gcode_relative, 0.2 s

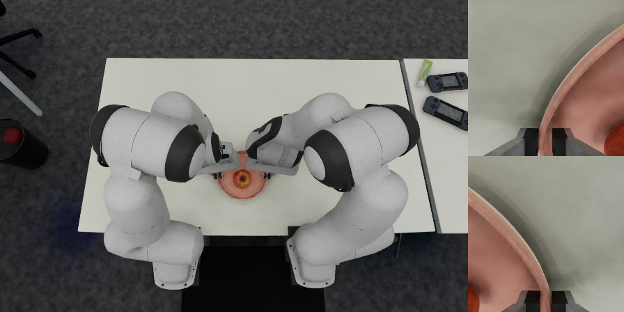R 252 -93 21, -46 23 -86, -10 -97 -21, 9. L 254 99 21, -46 -23 -86, 10 -97 20, 11. Camera -39 51 1126, 32 -1 -95, -1 -100 1

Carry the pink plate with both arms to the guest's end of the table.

T1 G91 G1 X-0.2 Y0.6 Z8.7 A0.0 B0.0 C0.0 S0.0
T2 G91 G1 X0.0 Y0.9 Z8.7 A0.0 B0.0 C0.0 S0.0
